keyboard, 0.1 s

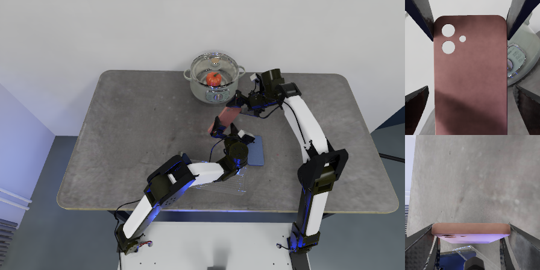R 130 698 541, -70 68 23, 71 69 13, 74. L 94 742 506, -21 1 98, 71 69 14, 87. Camera 925, 1 86 52, 100 -1 0

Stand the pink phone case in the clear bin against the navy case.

R> x41 L> d3 f1 s16
